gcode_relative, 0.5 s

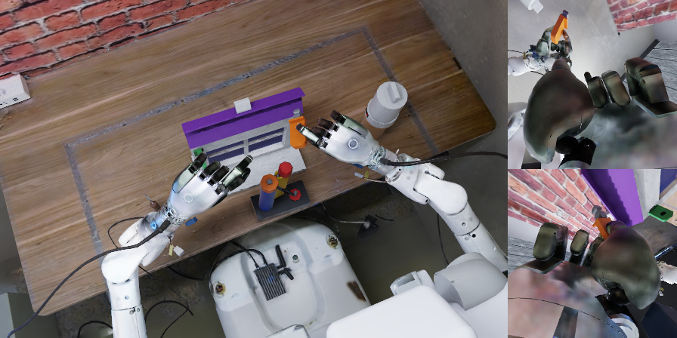R 424 -89 386, 60 65 -46, -36 -30 -88, 9, tips 44 -150 235, 44 -168 235, 32 -140 150, 53 -143 142, 67 -149 120. L 377 62 447, 23 -95 -20, 17 -16 97, 36, tips -9 143 239, -8 191 237, 4 149 142, 22 153 132, 41 163 118. Camera 101 162 1357, 28 -12 -95, -39 -92 0

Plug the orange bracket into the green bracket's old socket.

T1 G91 G1 X-2.5 Y51.1 Z29.7 A14.3 B-5.5 C5.0 S0.0
T2 G91 G1 X0.0 Y0.0 Z0.0 A0.0 B0.0 C0.0 S35.0
